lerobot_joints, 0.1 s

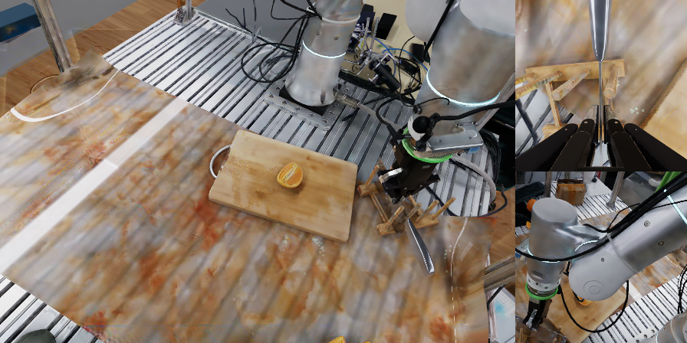R joints 35 -15 22 132 6 58 13, 300 331 86, -10 12 -99, 60 -78 -16, 5. Camera 853 200 693, -57 -22 -79, -49 86 12
{"j1.pos": 34.5, "j2.pos": -15.2, "j3.pos": 21.9, "j4.pos": 131.6, "j5.pos": 5.6, "j6.pos": 57.9, "j7.pos": 13.2, "grip.pos": 5}

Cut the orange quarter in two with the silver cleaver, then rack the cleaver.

{"j1.pos": 34.5, "j2.pos": -15.2, "j3.pos": 21.9, "j4.pos": 131.8, "j5.pos": 5.6, "j6.pos": 58.3, "j7.pos": 13.2, "grip.pos": 0}
